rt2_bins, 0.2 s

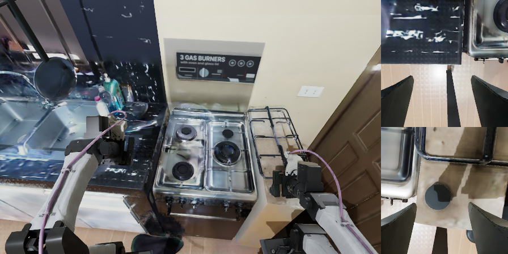R 214 -327 60, 70 -2 -71, -3 -100 0, 69. L 318 301 192, 57 -9 -82, -17 -99 -1, 75. Camera -114 51 821, 67 -3 -74, -8 -100 -3

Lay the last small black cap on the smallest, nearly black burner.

0 128 128 129 128 127 128 52 129 128 128 128 128 128 33
